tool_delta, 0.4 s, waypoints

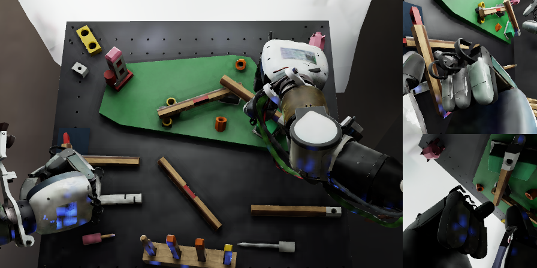R 64 763 372, -73 65 21, -29 -2 -96, 19, tips 41 93 65, 42 48 70, 23 74 2, 36 73 -13, 47 71 -29. L -238 810 268, -7 87 49, 99 1 13, 13, tips 35 -90 74, 32 -49 76, 25 -73 17, 41 -70 5, 56 -67 -8. Camera 854, -3 93 37, 100 3 0

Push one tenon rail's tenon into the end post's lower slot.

R501527493466510455507t500500500i500500500 L500500500500500500487
